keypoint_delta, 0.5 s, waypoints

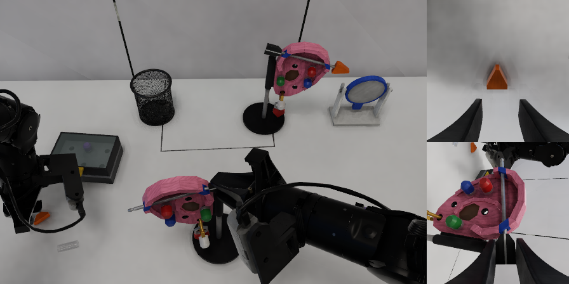R 8 417 251, -78 33 53, -25 -94 22, 19. L -342 577 306, -26 96 -10, 33 -1 -94, 36. Camera 623, -1 78 62, 100 1 0

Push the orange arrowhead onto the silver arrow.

R500500500496482504505518496 L501529505496500505499499496
